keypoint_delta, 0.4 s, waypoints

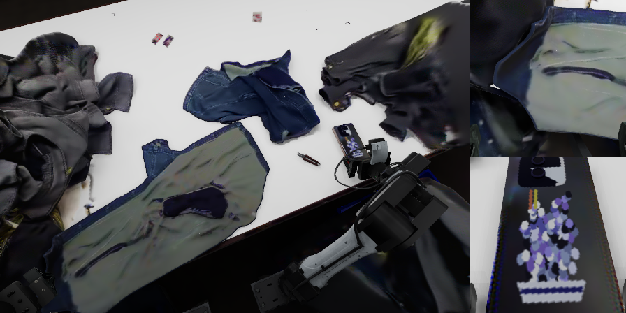R 439 808 380, -21 60 77, 97 3 24, 97. L -421 576 -38, -26 91 32, 76 -1 65, 98. Camera 826, 0 90 43, 100 0 0

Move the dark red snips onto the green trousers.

R497431499509502510515468516 L500500500
